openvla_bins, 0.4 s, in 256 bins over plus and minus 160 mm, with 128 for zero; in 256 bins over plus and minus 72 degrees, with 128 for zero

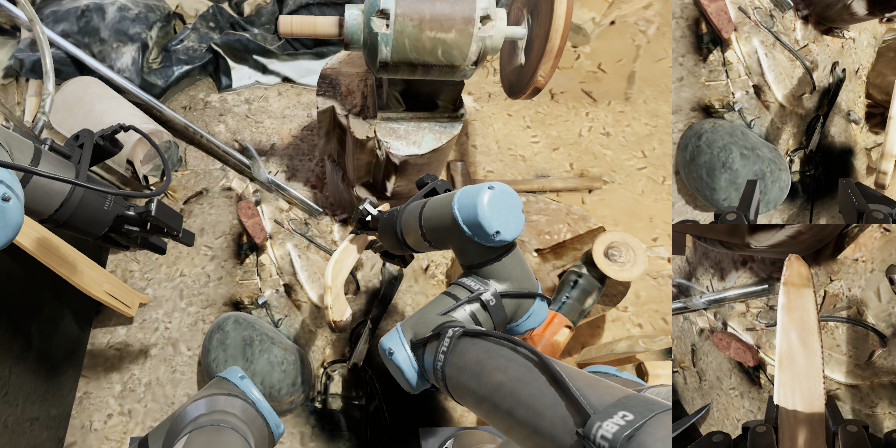R 48 26 746, -43 12 90, 62 76 19, 30. L -244 29 613, 49 38 78, 87 -24 -43, 56. Camera 947, 1 -44 -90

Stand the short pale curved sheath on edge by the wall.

46 129 131 139 105 109 0 186 158 161 129 146 119 165
